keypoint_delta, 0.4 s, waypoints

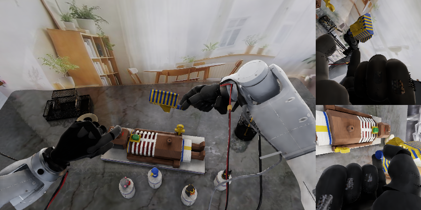R 73 485 420, -95 18 -24, -1 -82 -56, 11, tips -6 -140 212, 3 -149 191, -6 -114 116, 1 -118 100, 4 -112 83. L -136 456 288, 65 65 41, 48 -76 45, 38, tips -22 144 198, -11 185 191, -14 134 98, -5 130 90, 3 129 80. Camera 711, -1 75 66, 100 2 0

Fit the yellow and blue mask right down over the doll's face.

R438512455499400475511414498t500500500i500500500m500500500l500500500 L518482483511456513514461549m500500500
